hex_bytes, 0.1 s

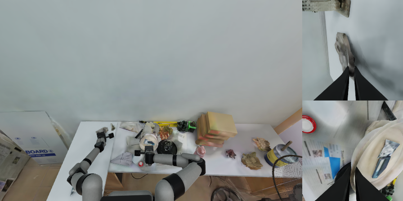R 10 1068 438, -2 88 47, -2 -47 88, 7. L -439 1162 639, -22 64 74, 18 77 -61, 8. Camera 1204, 2 72 69, 100 -3 0

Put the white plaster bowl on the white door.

8067EC80F81681880CFFF8018037FA800800800FFF
